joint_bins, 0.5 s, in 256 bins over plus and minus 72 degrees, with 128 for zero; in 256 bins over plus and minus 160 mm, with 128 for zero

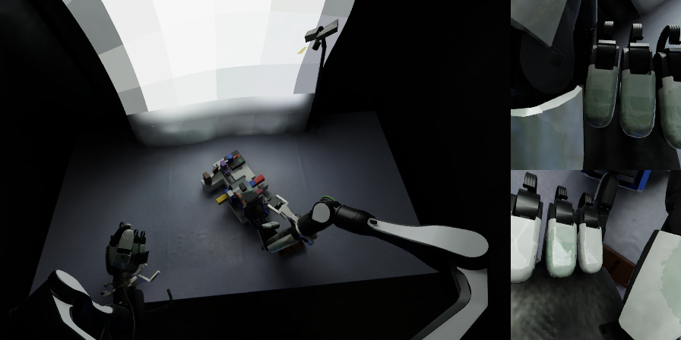R joints -32 -66 62 -133 44 -67, 414 -58 84, 66 -8 -75, 60 -55 59, 49, tips 50 112 67, 57 42 74, 21 75 0, 32 74 -16, 44 72 -32. L joints 90 -68 61 -56 -95 -74, 374 332 195, 53 2 85, 81 29 -51, 10, tips 37 -90 65, 38 -58 71, 15 -76 5, 31 -74 -7, 46 -73 -20. Camera 135 9 953, 45 -5 -89, -11 -99 0

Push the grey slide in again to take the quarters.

128 128 128 127 128 129 147 128 128 128 128 128 128 128 128 128 128 128 128 128 128 128 128 128 128 128 128 128 42 128 128 128 128 128 128 128 128 128 128 128 128 128 128 128
